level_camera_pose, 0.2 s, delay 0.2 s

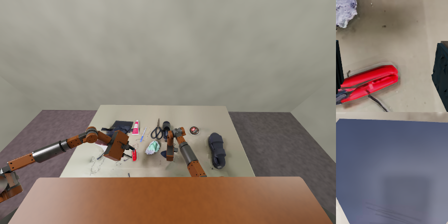R 7 877 334, 0 100 -1, -5 -1 -100, 88. L -258 756 295, 50 86 -6, -11 0 -99, 49. Base. Camera 893, -1 76 65, 100 1 0
R502719333500600499495499400088 L436689324550586494489500401049 B500500500

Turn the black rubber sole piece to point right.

R502720334499600500495500400088 L436689324550586494489499401048
